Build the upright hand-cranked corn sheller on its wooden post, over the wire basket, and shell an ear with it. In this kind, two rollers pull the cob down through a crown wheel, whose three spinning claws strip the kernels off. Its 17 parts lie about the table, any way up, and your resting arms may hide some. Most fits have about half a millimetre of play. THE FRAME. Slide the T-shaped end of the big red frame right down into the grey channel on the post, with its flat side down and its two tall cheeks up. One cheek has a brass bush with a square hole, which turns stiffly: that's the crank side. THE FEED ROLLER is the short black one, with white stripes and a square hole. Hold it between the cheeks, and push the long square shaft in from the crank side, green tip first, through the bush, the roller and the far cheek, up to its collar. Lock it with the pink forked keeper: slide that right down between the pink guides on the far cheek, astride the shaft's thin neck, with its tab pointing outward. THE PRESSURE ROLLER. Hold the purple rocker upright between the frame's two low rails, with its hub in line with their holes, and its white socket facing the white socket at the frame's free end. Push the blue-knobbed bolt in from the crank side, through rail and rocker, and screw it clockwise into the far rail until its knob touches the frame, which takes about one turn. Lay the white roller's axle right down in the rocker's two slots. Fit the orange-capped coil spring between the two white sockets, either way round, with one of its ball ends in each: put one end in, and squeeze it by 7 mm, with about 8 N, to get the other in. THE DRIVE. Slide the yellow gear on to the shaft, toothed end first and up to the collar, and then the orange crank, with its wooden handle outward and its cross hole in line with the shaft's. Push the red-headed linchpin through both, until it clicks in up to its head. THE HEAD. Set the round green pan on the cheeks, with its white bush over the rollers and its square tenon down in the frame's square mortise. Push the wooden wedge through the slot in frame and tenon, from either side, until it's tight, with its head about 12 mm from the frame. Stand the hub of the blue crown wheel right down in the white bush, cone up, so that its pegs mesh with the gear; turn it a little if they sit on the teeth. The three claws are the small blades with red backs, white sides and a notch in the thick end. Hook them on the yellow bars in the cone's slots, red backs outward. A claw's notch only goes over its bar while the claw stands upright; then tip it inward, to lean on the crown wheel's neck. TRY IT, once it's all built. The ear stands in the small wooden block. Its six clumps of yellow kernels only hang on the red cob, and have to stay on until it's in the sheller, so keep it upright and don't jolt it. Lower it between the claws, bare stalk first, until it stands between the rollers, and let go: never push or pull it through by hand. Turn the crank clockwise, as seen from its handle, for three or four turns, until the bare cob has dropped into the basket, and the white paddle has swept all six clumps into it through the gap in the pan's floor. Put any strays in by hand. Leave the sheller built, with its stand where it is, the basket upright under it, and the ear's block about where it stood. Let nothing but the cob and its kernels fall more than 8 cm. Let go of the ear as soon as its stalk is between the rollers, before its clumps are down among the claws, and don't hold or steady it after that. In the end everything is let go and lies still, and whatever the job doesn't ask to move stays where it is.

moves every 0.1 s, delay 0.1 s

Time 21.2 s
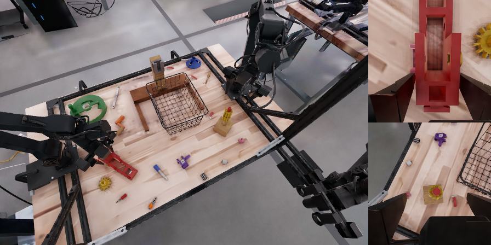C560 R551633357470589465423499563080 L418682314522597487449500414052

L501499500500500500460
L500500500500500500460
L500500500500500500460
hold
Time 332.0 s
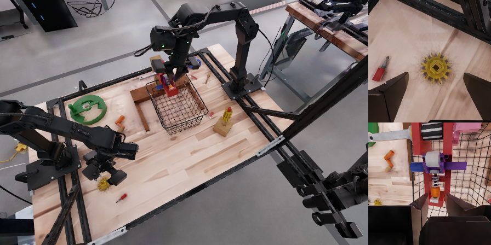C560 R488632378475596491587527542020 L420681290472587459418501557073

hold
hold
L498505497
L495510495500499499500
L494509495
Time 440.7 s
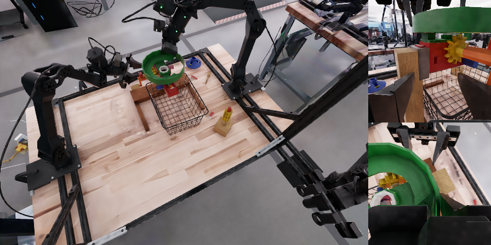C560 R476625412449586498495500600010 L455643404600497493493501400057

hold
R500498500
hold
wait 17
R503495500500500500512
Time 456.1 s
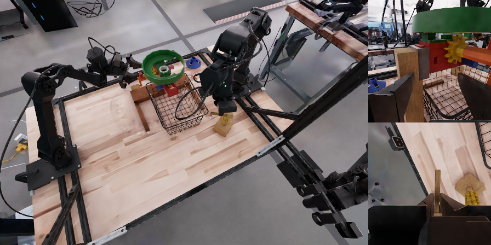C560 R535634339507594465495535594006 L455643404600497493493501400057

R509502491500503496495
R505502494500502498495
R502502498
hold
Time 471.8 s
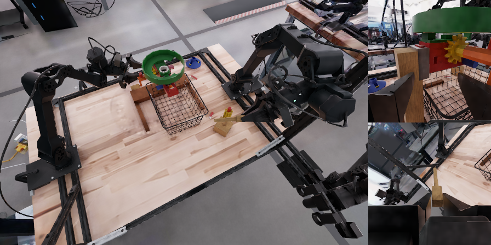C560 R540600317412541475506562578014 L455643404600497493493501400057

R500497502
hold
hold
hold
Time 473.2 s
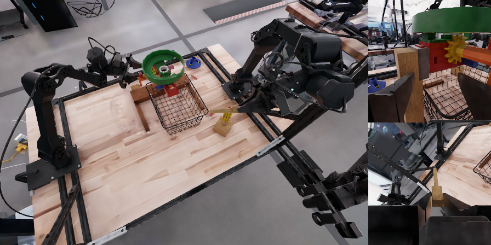C560 R536598321413543476509562578014 L455643404600497493493501400057

R466508520505504494490
R461509525505505493490
R458510530506504493490
R457511535506504492490
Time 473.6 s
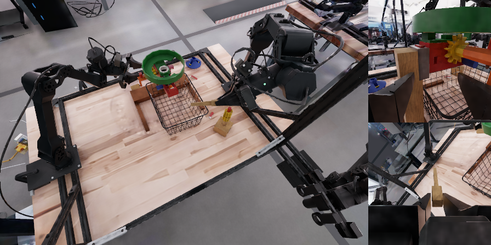C560 R524601328415550484518556581014 L455643404600497493493501400057

R457511540505504492490
R458510544504503492490
R460510548503502493490
R462508552503502493490
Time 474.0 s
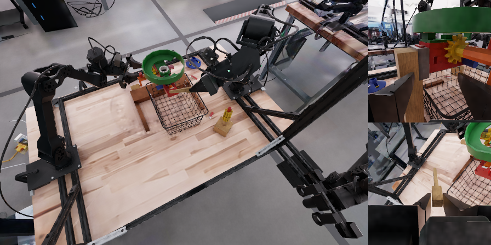C560 R506605344421560493529548583014 L455643404600497493493501400057

R466508556502502494490
R470507558502501496490
R475506559
R480504560
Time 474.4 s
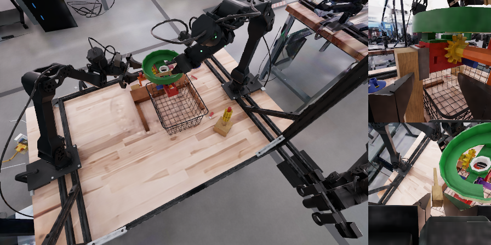C560 R490608369426568497536543583014 L455643404600497493493501400057

R485502559501498501490
R490502558502498502490
R494502558504499504490
R499500555504498505490
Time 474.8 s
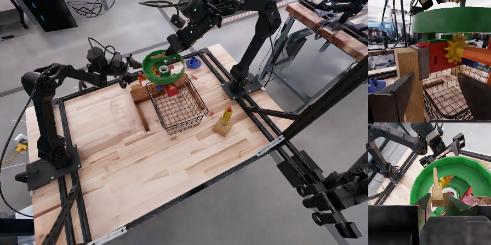C560 R484609394426567496534542584014 L455643404600497493493501400057

R503498552505498506490
R506498549506499507490
R509498545507499507490
R511497541507499507490
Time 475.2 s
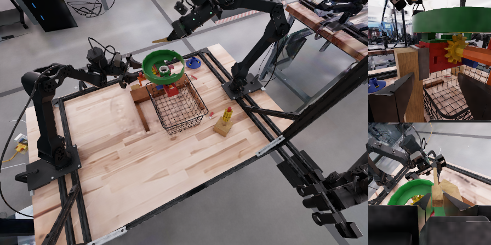C560 R485608415420560499529540587014 L455643404600497493493501400057

R512497537508499507490
R513498532508499507490
R513498527508499506490
R512498523508500505490
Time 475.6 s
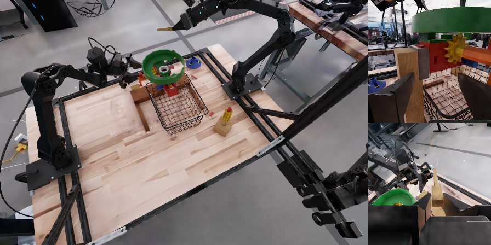C560 R490607430414552504525534591014 L455643404600497493493501400057

R511499518507500504490
R509499515505500503490
R507499510504500503490
R503499505502500502490
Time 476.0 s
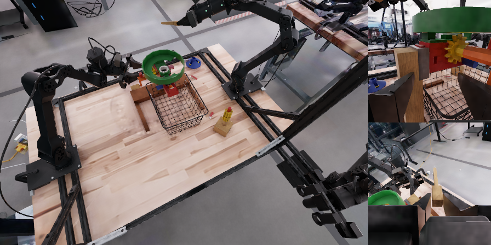C560 R494606437412546508523528593014 L455643404600497493493501400057

hold
hold
hold
hold
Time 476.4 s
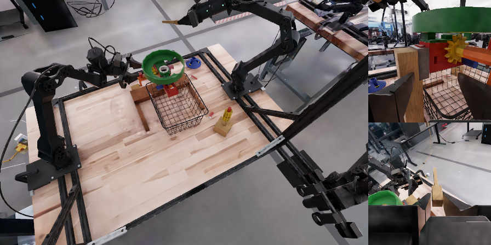C560 R494606438411545508522527594014 L455643404600497493493501400057

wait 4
R500504498501498500490
R500516493504492499490
R500532487508484498490
R502545480510477499490
R506551475511473502490
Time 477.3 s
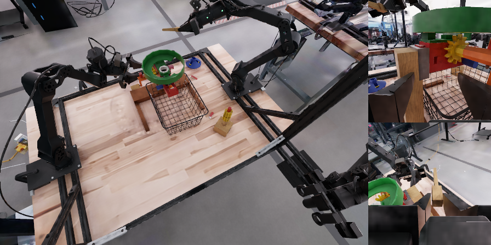C560 R495615434411546498508521597014 L455643404600497493493501400057

R511554472512472504490
R514551472511473506490
R516544474510477508490
R515533478507482508490
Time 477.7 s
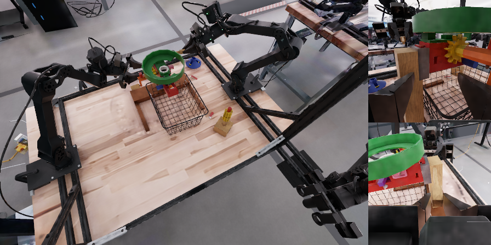C560 R499634424414541470470506595014 L455643404600497493493501400057

R510521486504489505490
R504508494502495502490
R501502500
hold
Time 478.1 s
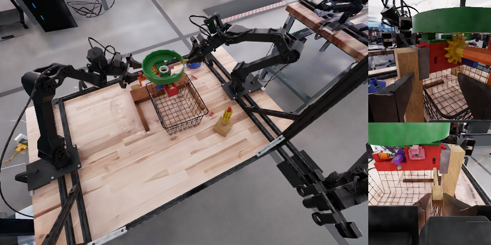C560 R503641419416537460457499590014 L455643404600497493493501400057

hold
hold
hold
R494500497
R483500493
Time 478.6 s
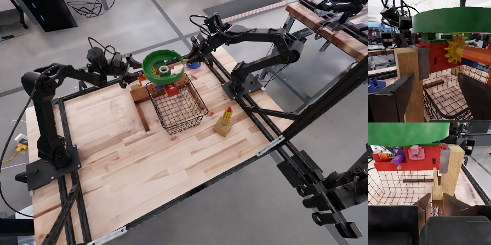C560 R503641419416537460457499590014 L455643404600497493493501400057

R480499491
R488498495
R497499499
hold
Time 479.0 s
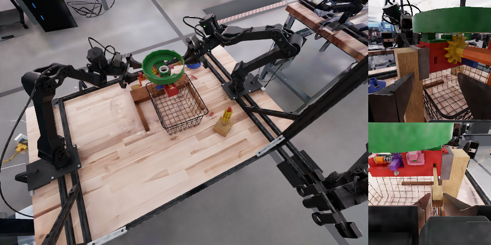C560 R497641416416538460457499590014 L455643404600497493493501400057

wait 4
R498500499
R496499498
R496500498500500501490
R497499499
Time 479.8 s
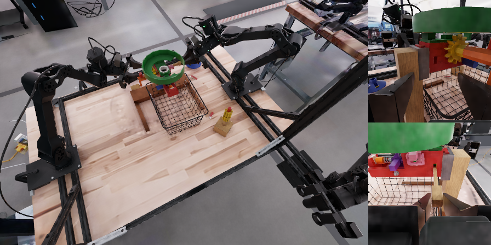C560 R496641415416538460457498590014 L455643404600497493493501400057

hold
hold
hold
hold
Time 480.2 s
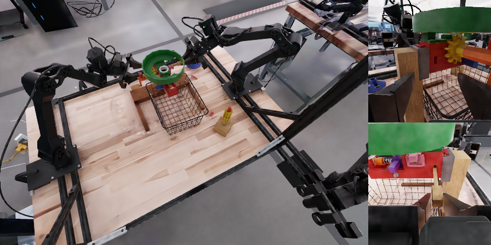C560 R496641415416537460457498590014 L455643404600497493493501400057

R498500499
R496500499
R495499498
R498500499
hold
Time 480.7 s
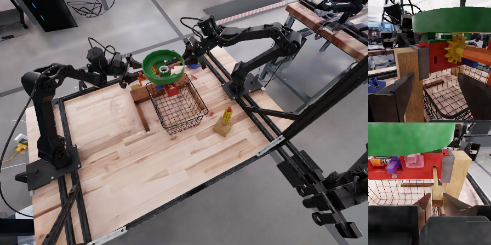C560 R495641415416537461457498590014 L455643404600497493493501400057

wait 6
R498499499
R496499498
R495499498
R495499498
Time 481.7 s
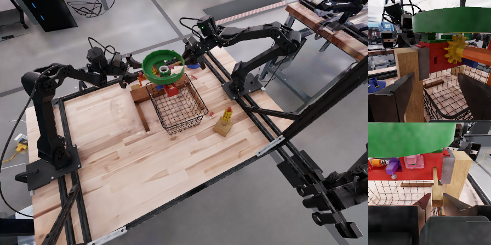C560 R494641414416537461457498590014 L455643404600497493493501400057

R497500499
R498500499
R497500498
R496501498
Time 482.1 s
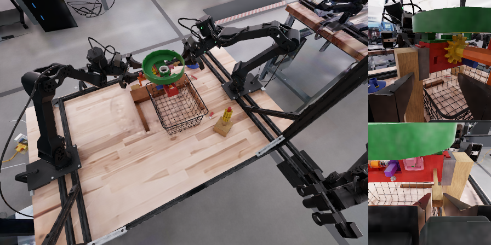C560 R492641414416537461457498590014 L455643404600497493493501400057

R495499498
R497499498
hold
hold
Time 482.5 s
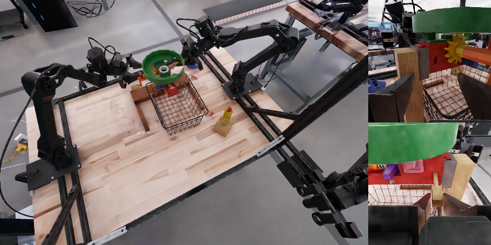C560 R491641413416537461457498590014 L455643404600497493493501400057

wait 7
R498500500
R496500498
R496500498
R496500498500499499490
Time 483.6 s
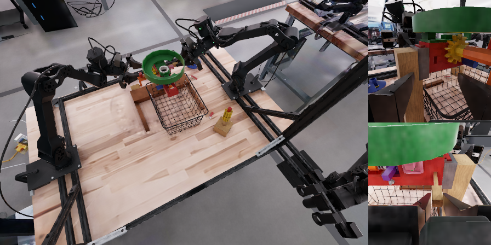C560 R490641413416537461457498590014 L455643404600497493493500400057

R496500499
R496500498
R497501498
R496501498
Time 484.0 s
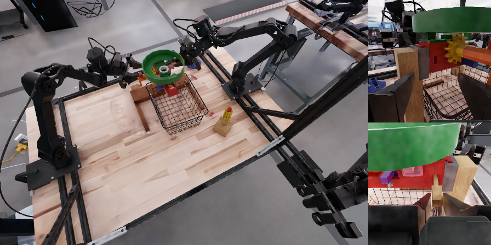C560 R489640412416538460456498590014 L455643404600497493493500400057

R496500498
R496500498
R498501498
hold
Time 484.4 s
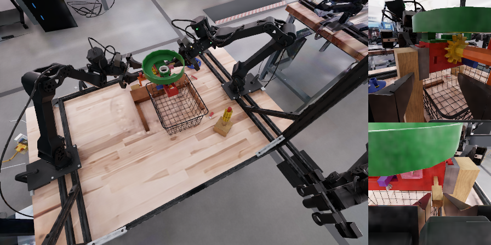C560 R487640411416538460456498590014 L455643404600497493493501400057

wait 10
R499500499
R497500498
R495499497
R496499498
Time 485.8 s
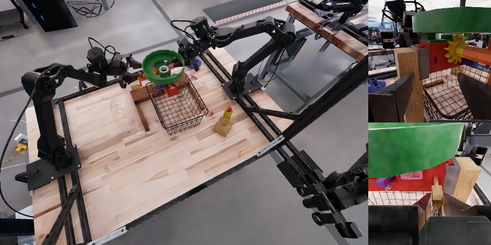C560 R486641411416538461457498590014 L455643404600497493493501400057

R496500498
R496499498
R496499498
R496499498
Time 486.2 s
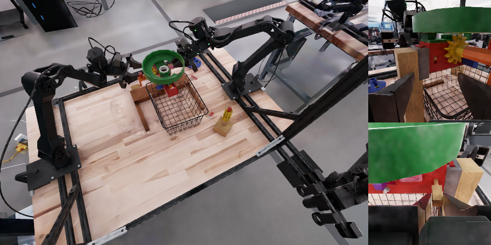C560 R485641410416538461457498590014 L455643404600497493493501400057

R497499498
hold
hold
hold
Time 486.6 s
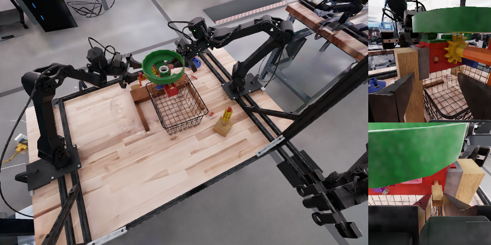C560 R484641410416538461457498590014 L455643404600497493493501400057

hold
R500499500500500500514
R500500500499500500510
R499499499500499500508
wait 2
